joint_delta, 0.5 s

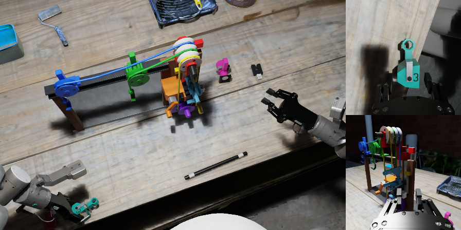R joints -37 48 34 -107 62 -7 50, 396 -333 288, 73 66 16, 67 -75 0, 25. L joints -95 68 115 -99 -38 43 -68, 319 283 57, -23 -32 -92, -88 -33 33, 57. Camera 119 34 1067, 37 -12 -92, -31 -95 0

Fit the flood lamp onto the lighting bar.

R500500500500500500500501 L491484542502468488543501
